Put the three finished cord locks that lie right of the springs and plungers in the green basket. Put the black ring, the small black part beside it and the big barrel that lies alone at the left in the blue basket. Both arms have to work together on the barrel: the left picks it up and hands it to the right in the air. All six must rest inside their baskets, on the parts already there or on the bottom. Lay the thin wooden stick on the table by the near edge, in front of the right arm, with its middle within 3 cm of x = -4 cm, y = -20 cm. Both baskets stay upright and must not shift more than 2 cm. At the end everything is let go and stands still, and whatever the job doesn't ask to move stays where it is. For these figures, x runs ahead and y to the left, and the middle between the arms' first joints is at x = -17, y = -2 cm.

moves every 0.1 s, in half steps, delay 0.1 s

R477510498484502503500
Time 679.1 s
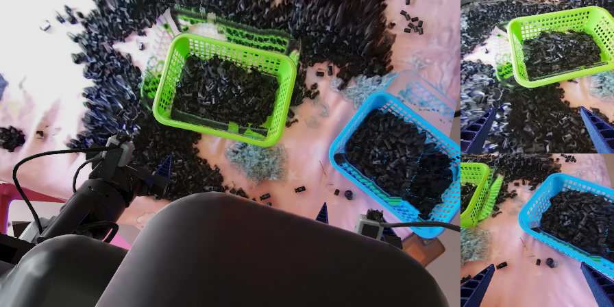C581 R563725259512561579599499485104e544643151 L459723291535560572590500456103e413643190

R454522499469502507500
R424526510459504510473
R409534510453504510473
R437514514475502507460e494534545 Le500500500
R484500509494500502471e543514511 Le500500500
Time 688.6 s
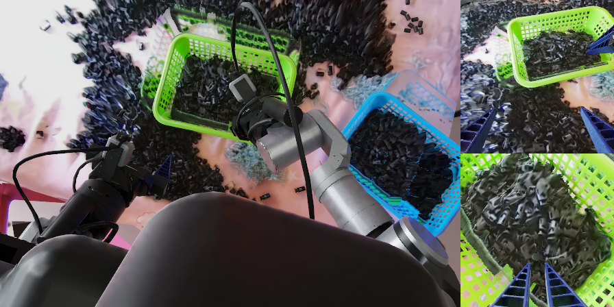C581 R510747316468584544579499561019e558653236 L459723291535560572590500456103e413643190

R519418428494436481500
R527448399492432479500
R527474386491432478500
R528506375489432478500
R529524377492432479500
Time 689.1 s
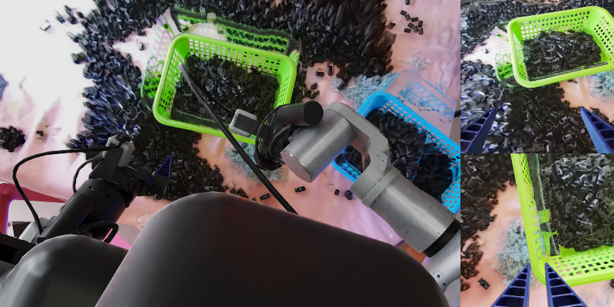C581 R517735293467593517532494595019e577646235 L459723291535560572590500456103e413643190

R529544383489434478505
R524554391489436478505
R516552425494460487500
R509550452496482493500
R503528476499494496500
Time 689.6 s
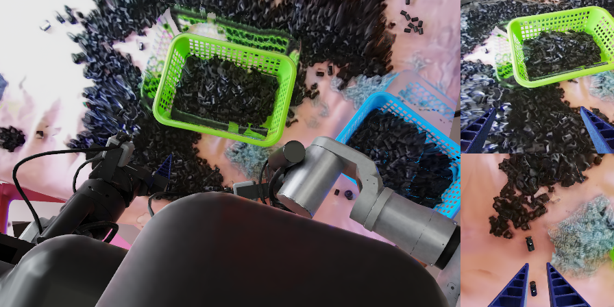C581 R523747268479598497482499598023e580645233 L459723291535560572590500456103e413643190

R499510488
hold
hold
hold
R497518497
R495536497
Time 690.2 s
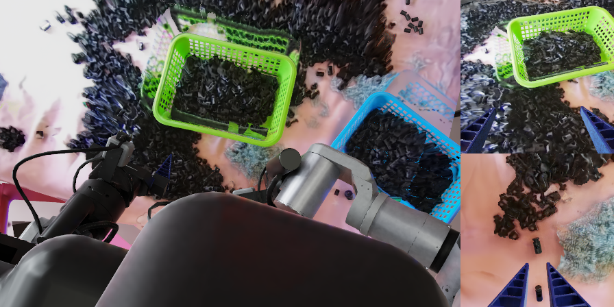C581 R523749266480598496481500598023e579646232 L459723291535560572590500456103e413643190

R494544495
R497542497498498501500
R497532497e481502514
R499526496e486498515
R499516502
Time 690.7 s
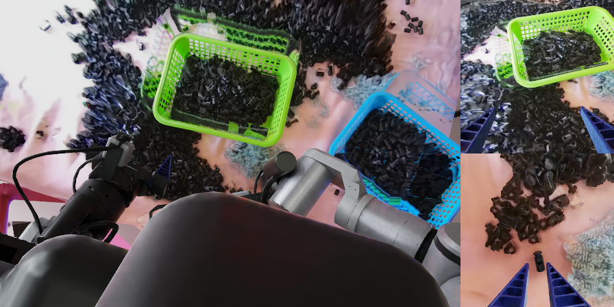C581 R522759265479598496480500598023e574649233 L459723291535560572590500456103e413643190

R498512501
R501506502500500500477
R500502500500500500477
R500500500500500500490
R500500500500500500490
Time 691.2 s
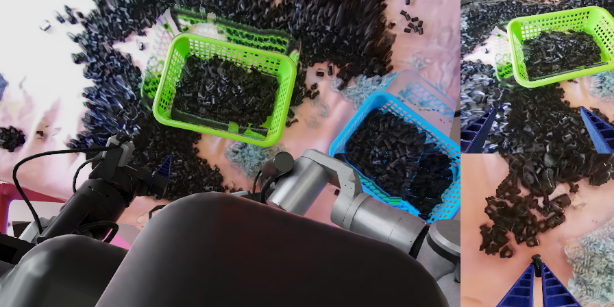C581 R521761265479598496480500598011e573649234 L459723291535560572590500456103e413643190

R500500500500500500490
R502482499
R504464501
R508446506e536470515
R507436508e538464516
R504460505
R498488501
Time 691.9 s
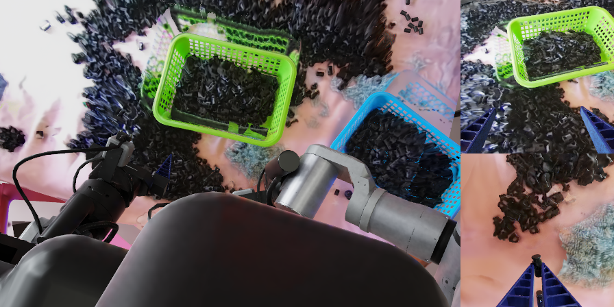C581 R523751265479598496480500598011e579644236 L459723291535560572590500456103e413643190

hold
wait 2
R499478517503516503490
R497460534505530509490
R490448567509546516490
R486444587511560522490
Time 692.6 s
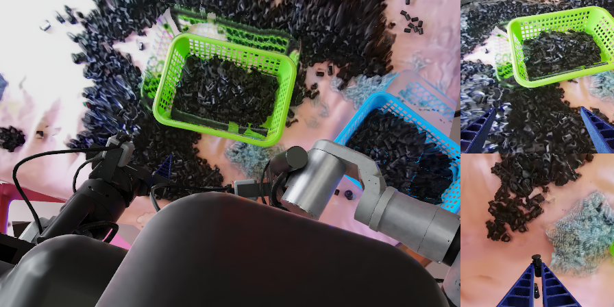C581 R522744271475597502496497600011e582642235 L459723291535560572590500456103e413643190

R483446605513562523490
R484454609511562524490
R481466614511564524490
R484478617511564522490
R481504614511564522490
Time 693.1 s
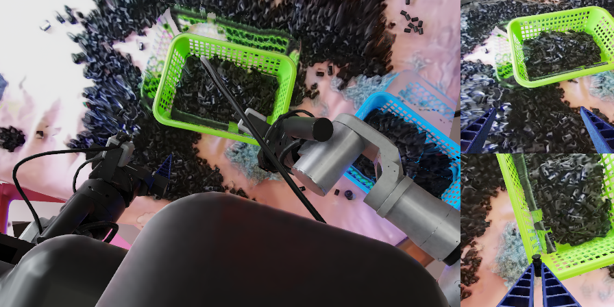C581 R518733299464588530554493584011e580645233 L459723291535560572590500456103e413643190

R480524612511564522490e417546501
R482554582508556519490e406542500
R489572562507548517490
R497568532502526508490
R500556515498508501490
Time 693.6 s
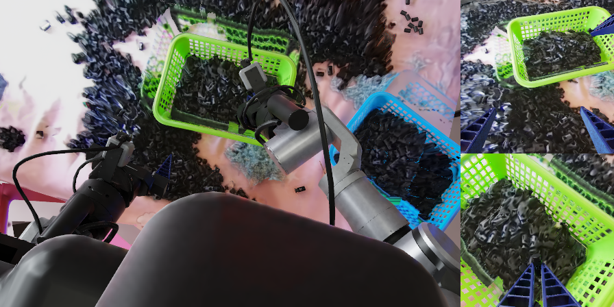C581 R513742322470579554587499549011e561653234 L459723291535560572590500456103e413643190

R503532510498502499514
R502518501499500498510
R502508501500500500506
Re502494508
hold
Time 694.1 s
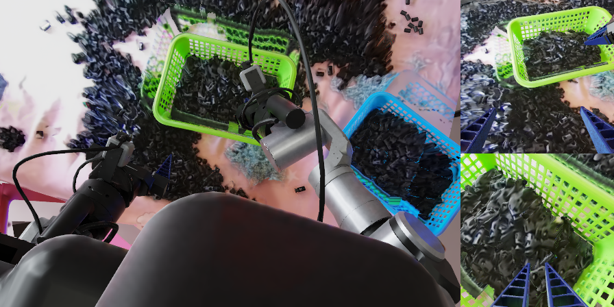C581 R513749324471579554589500546020e555652238 L459723291535560572590500456103e413643190

hold
hold
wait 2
R509470487498484492500
R517442472494466485500
R530432439489448478500
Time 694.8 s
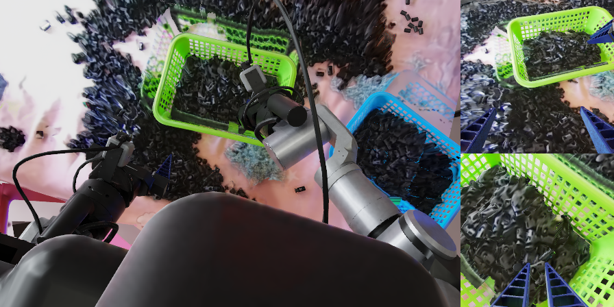C581 R515745322471582550585498553020e560650238 L459723291535560572590500456103e413643190

R541432411486436473500
R556458390485434471500
R558476385486434473500
R564504375483434472500
R565516381485434471500
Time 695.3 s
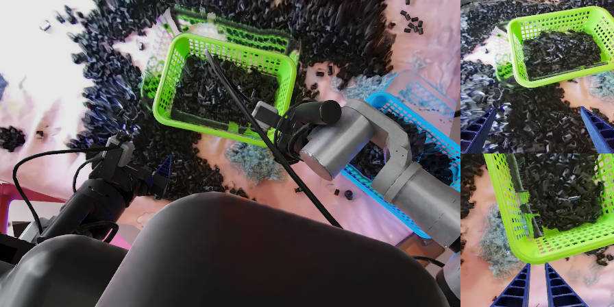C581 R529735296472594521540491591020e583640237 L459723291535560572590500456103e413643190

R560536385483436472505
R558548391483438472505
R538556424488460481500
R524558453495482491500
R508534479499494496500e491520484
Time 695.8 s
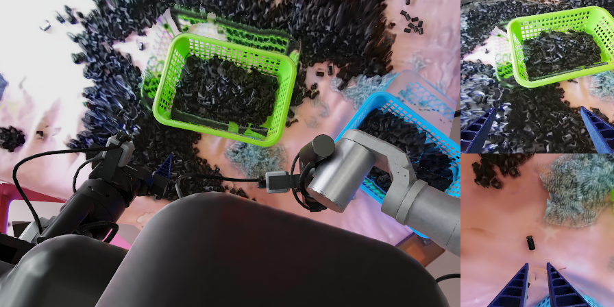C581 R543745272489599500492499600024e588637235 L459723291535560572590500456103e413643190

R504512486
R496500499
hold
R499502496
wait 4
R498520499
R498540499
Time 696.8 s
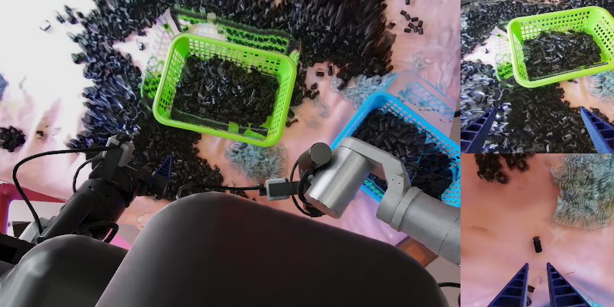C581 R543749270490600499490500599024e586640233 L459723291535560572590500456103e413643190

R499546496
R501544498
R500534500
R502526499
R501518502
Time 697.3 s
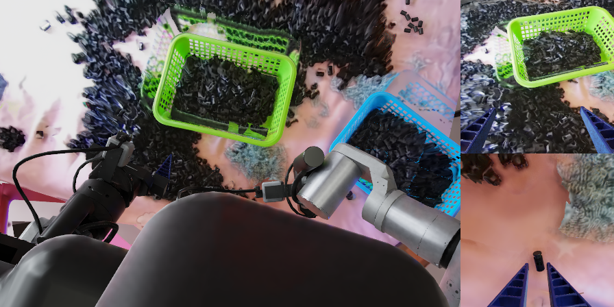C581 R542759269490599499490500599024e581644233 L459723291535560572590500456103e413643190

R500514500
R500506500501502502476
R502502499498502501476
R502500499498500501489e500494508
R502500501500500500490
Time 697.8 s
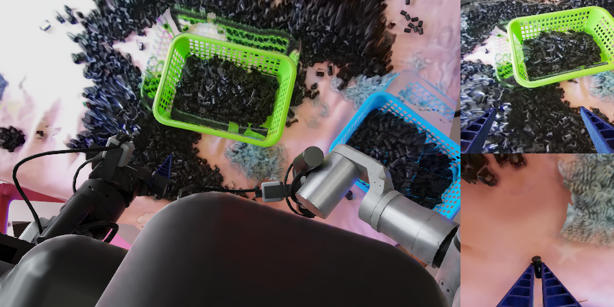C581 R542761269489599499490500600011e580645233 L459723291535560572590500456103e413643190

R502500501502500499490
R504482501
R504464501
R504446505
R500436508
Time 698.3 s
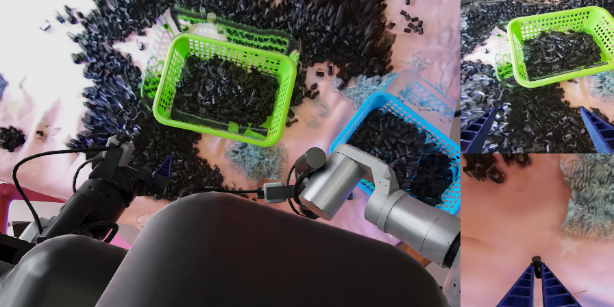C581 R543756268490599499491500600011e582643233 L459723291535560572590500456103e413643190

R498460507
R497486505
hold
hold
hold
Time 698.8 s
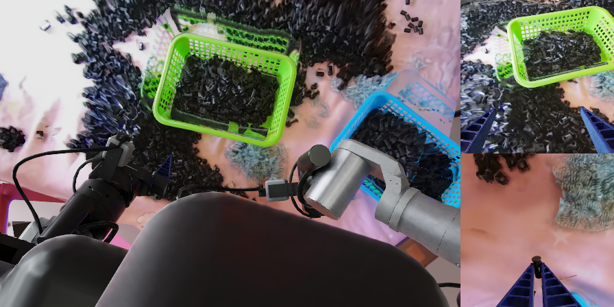C581 R543750269490599499490500600011e587640234 L459723291535560572590500456103e413643190

hold
R489476520502518506490
R478454538505536511490
R459440574511554518490
R444436593512564521490
R433446607512566521490
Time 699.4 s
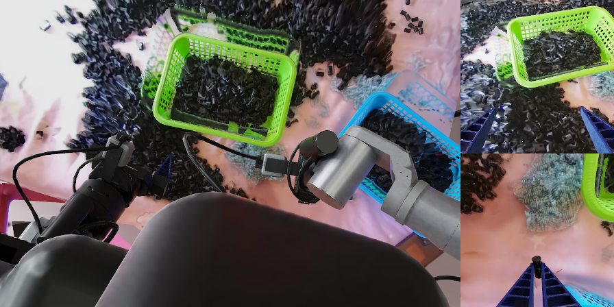C581 R537741280482598509523496597011e587639234 L459723291535560572590500456103e413643190

R430458612512566521490
R432484616512568521490
R434504617512570521490
R445544591510564520490
R459576574509560518490
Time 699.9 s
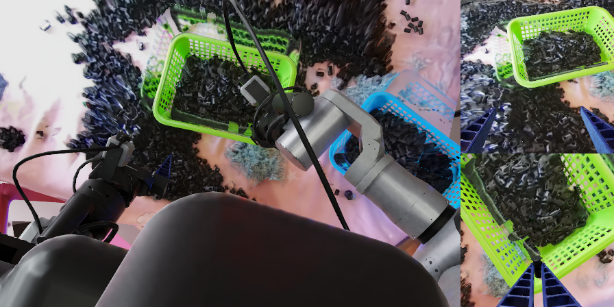C581 R519735310476591534576496565011e572645240 L459723291535560572590500456103e413643190

R481580537503534510490
R496566516499512502490
R509540508498504499514
R503520503500502500510
R501506504500500500506
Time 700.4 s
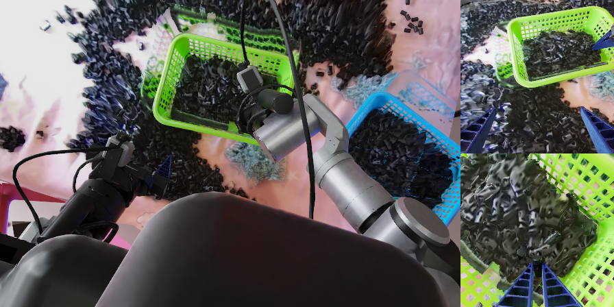C581 R515750318478588541588500547016e555649242 L459723291535560572590500456103e413643190

hold
hold
hold
hold
R504472493502512499500
R511446486502524499500
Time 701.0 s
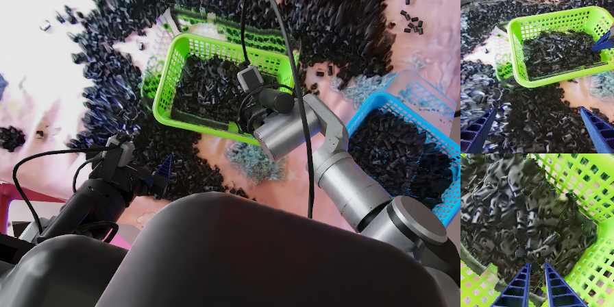C581 R516749318479589541589500545020e556650241 L459723291535560572590500456103e413643190

R519424465502538501500
R533414449502554501500
R550432427502558501500
R561452416503556503500
R576484405501558502506
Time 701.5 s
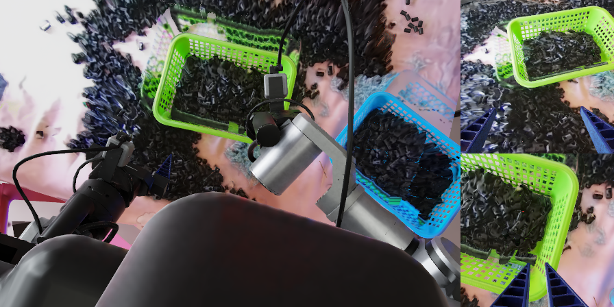C581 R527732306500588548600499502020e567655227 L459723291535560572590500456103e413643190

R576500405502558501506
R576518405500558500507
R578530404500560500500
R580540408500560500505
R580548408500558500500
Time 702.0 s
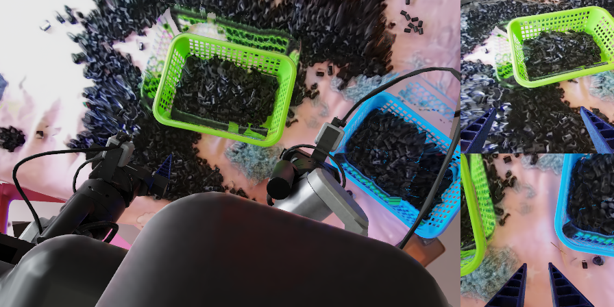C581 R548735282526587542586500448028e569659205 L459723291535560572590500456103e413643190

R578552417500554500500
R573558422498548501500
R557554446499526498500
R538548466499508498500
R520526482
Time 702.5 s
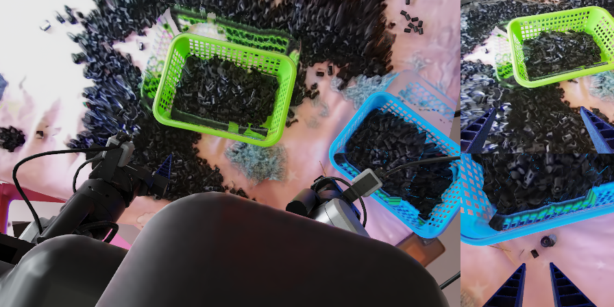C581 R565747265540587531561500421030e567660193 L459723291535560572590500456103e413643190

R510508491
hold
hold
R509516504
R519532509
R520538513
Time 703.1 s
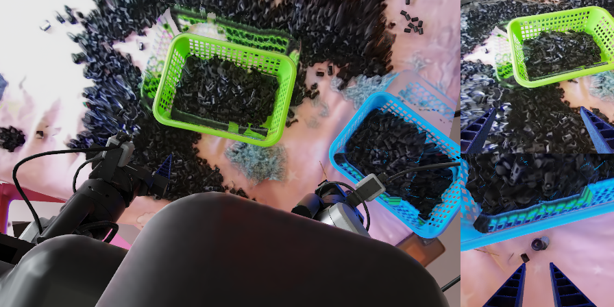C581 R568752264540587530560500420030e567660192 L459723291535560572590500456103e413643190

R518536513
R514530511
R513524509
R506516507
R506510505
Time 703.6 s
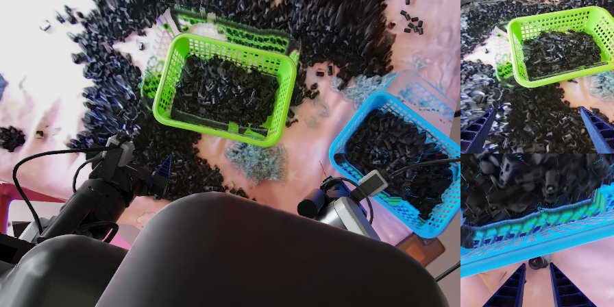C581 R572760267540586530560499420030e567660197 L459723291535560572590500456103e413643190

R499506504501502502469
R499502502501502502469
R498500501500500500483
R498500501500500500483
R498500501500500500483
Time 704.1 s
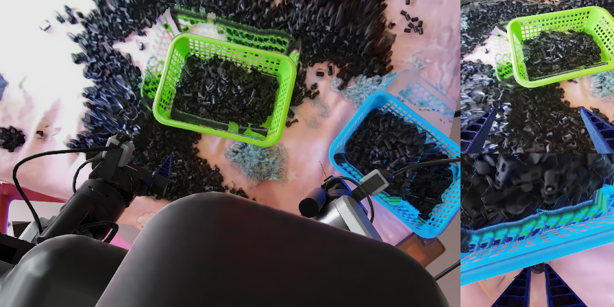C581 R572761267540587530560500420018e567660197 L459723291535560572590500456103e413643190

R493482498
R488466493
R484452488
R481444485
R487464491
R493490498
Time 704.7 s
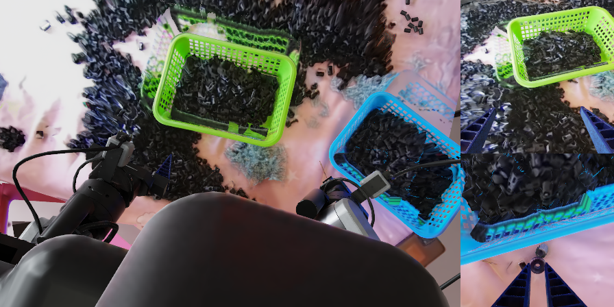C581 R569750265541586530559500420018e568660193 L459723291535560572590500456103e413643190

R501502496
R501502496
R499502496
R499502496
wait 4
R497476497495496506490
R494454495492494509490
R500422515493492512490
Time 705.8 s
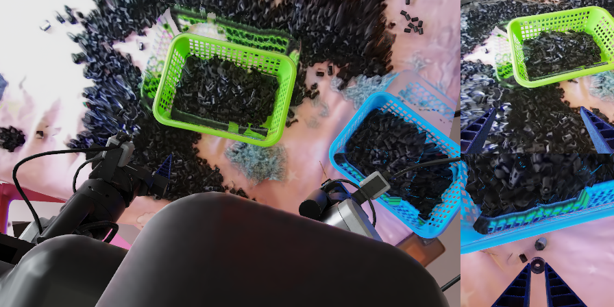C581 R568747263538589527561498421018e570659193 L459723291535560572590500456103e413643190

R498406521490490515490
R516404554490490515490
R524416574490488515490
R537478583491490513490
R536544575489490514490
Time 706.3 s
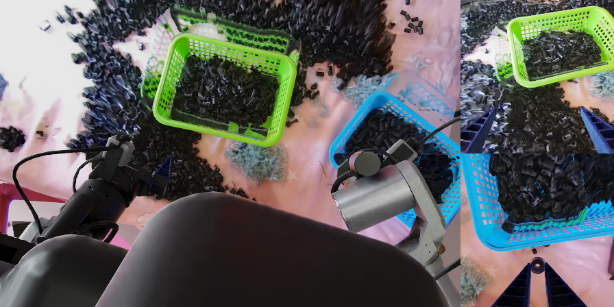C581 R570729273521596519570499428018e580655202 L459723291535560572590500456103e413643190

R527576544487492514490
R520578527487494512490
R511564509492498507490
R507544508
R501528504500500500514
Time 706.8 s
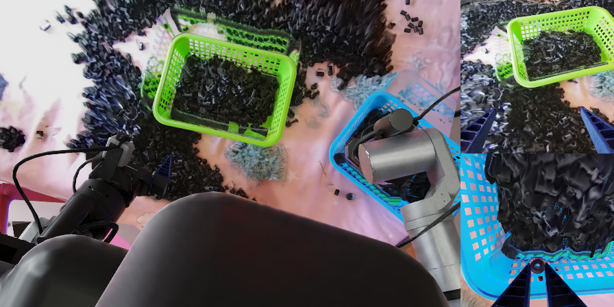C581 R575746281511599511574500433018e579654215 L459723291535560572590500456103e413643190

R500514506500500500511
R500504506502500499507
R500500506
R499498504
hold
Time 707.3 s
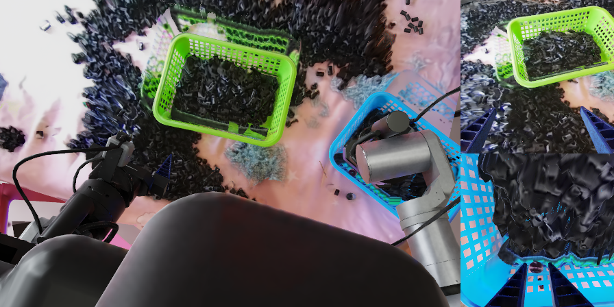C581 R575749281511599511574500433027e578654215 L459723291535560572590500456103e413643190

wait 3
R498474499504494499500
R496450495507486496500
R485430477510480493500
R471418458512478492500
R454456434514476492500
R443494419514476492500
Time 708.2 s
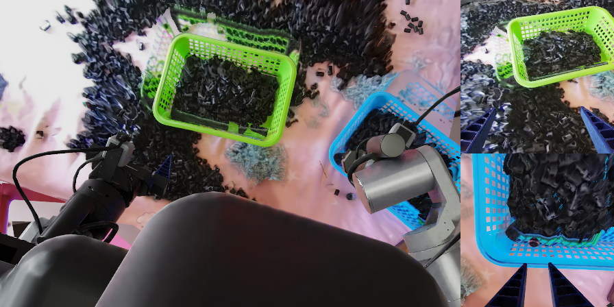C581 R572734275514597522583500444027e583653204 L459723291535560572590500456103e413643190

R445546426511476495500
R464576456511476495500
R487576477505484496500
R495562491501492498500e475514493
R505530503e480510497
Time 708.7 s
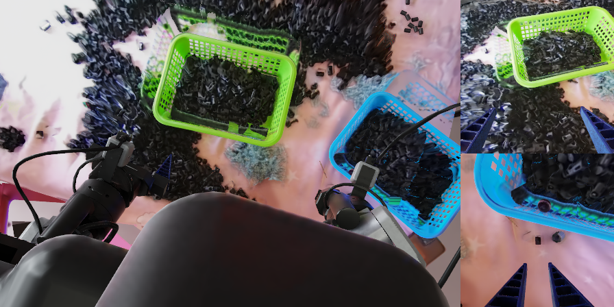C581 R563747264514593534592500460027e580653189 L459723291535560572590500456103e413643190

R501510498
R504500501
hold
hold
R505518509500502500500
R507536517502504499495
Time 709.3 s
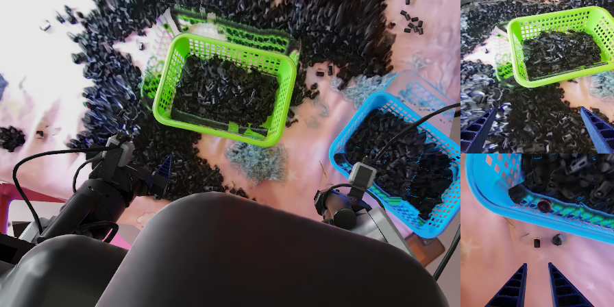C581 R563750264515593534592500461027e578655189 L459723291535560572590500456103e413643190

R510542520
R509542518500504500500
R508530514
R505520509
R504514507
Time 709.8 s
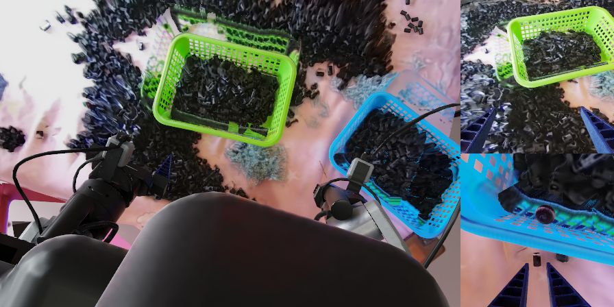C581 R565759268516593534591500458023e574657194 L459723291535560572590500456103e413643190

R502510506
R499504504500500500477
R499500502500500500477
R499498504500498500490
R499500502500498500492
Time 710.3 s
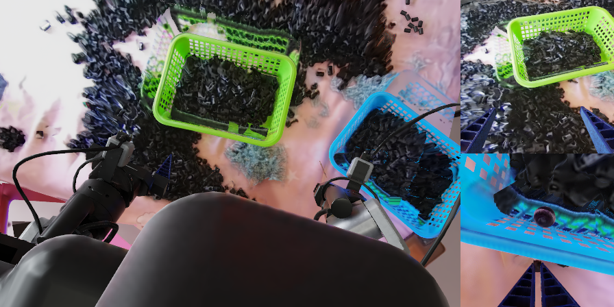C581 R565761268516593534591500458009e574658195 L459723291535560572590500456103e413643190

R499500502500500500492
R500500500500500500492
R499482498
R496464493
R492450488
R491442484
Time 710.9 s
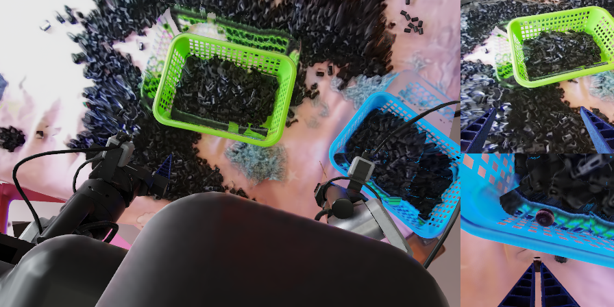C581 R565756268516593534591500459009e575657194 L459723291535560572590500456103e413643190

R495462491
R497488497
hold
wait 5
R502470499498506501492
R506440500497514503492
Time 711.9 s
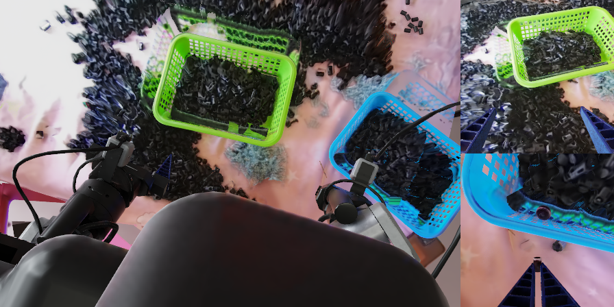C581 R564749266516593533591500458009e578655191 L459723291535560572590500456103e413643190

R523408516495518506492
R538390524495520504492
R563424551497520503492
R576470561497520505492
R569540544494522502492
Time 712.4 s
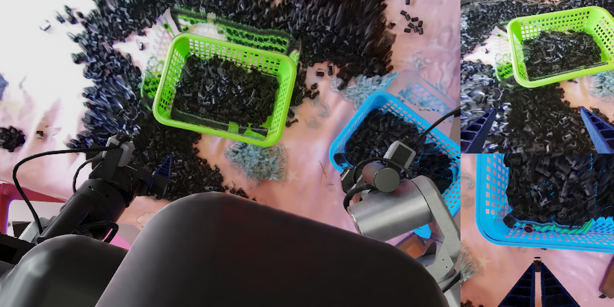C581 R573730271516596525582501443009e583653195 L459723291535560572590500456103e413643190

R539590528492522502492e464522548
R513590509492514502492e459524533
R510564507498506501492
R508536506500502500514
R502518501500500500510
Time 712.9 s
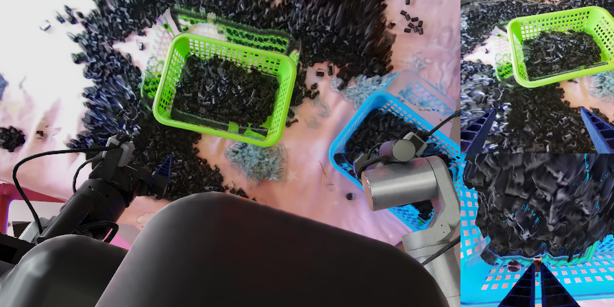C581 R581747276517597519574500432010e578655204 L459723291535560572590500456103e413643190

R499506504502498499507
R499502502
hold
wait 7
R496472499505490496500
R491442496512480492500
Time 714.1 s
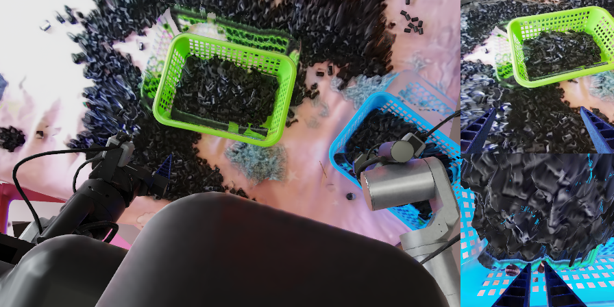C581 R581747276517596520575500434018e578655203 L459723291535560572590500456103e413643190

R467416487520470490500
R442406479524466489500
R407460475526464488500
R387516477526462488500
R397570482521462492500
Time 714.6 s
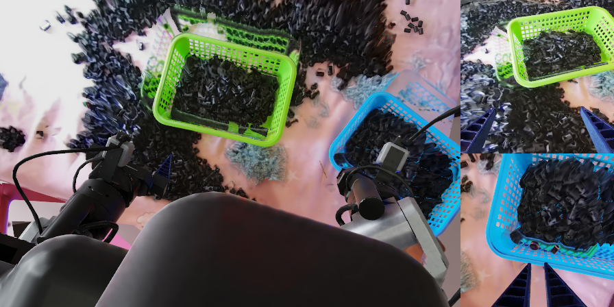C581 R568732273520587545591501458018e580653187 L459723291535560572590500456103e413643190

R430594502522464491500
R469590507512478492500e456520498
R488574508503488497500e462520513
R505534511
R509510504
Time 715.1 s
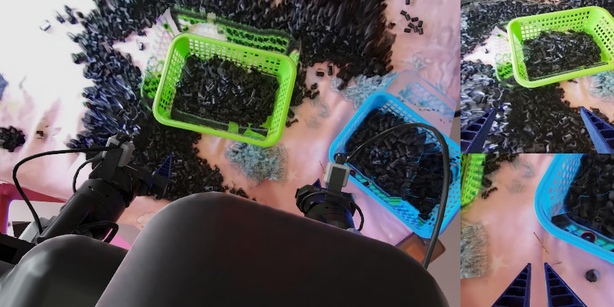C581 R555751275512579560598501480018e569657183 L459723291535560572590500456103e413643190

R504498505
R504498505
R504498505
R504498505
hold
hold
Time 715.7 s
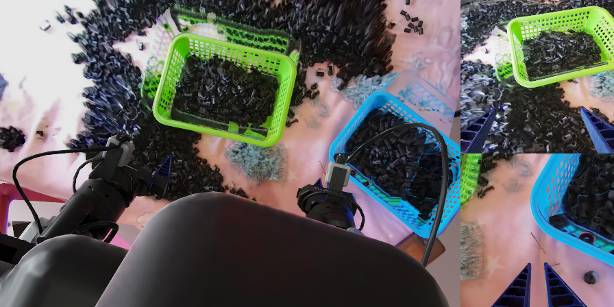C581 R555751275512579560598500480018e568658184 L459723291535560572590500456103e413643190

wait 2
R505516509
R510530520500502500500
R511536524
R509534524
R508526519
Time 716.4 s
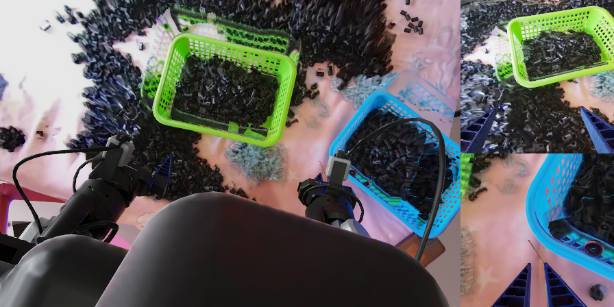C581 R557757279512579560598500479018e567659189 L459723291535560572590500456103e413643190

R506516513
R502510508
R502508508
R502506506
R501504502
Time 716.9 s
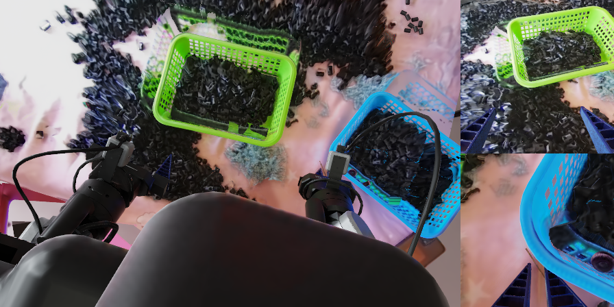C581 R558761282513579560598500479018e565660193 L459723291535560572590500456103e413643190

R498502499500502500482
R499502498500502500482
R499502498500500500494
R500504494
R500504494
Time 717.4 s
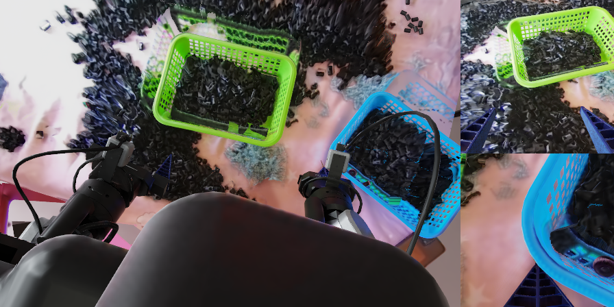C581 R558761283513578561598500479000e565661193 L459723291535560572590500456103e413643190

R500504494
R499490482
R496476472
R490458465
R486448467
R489468478
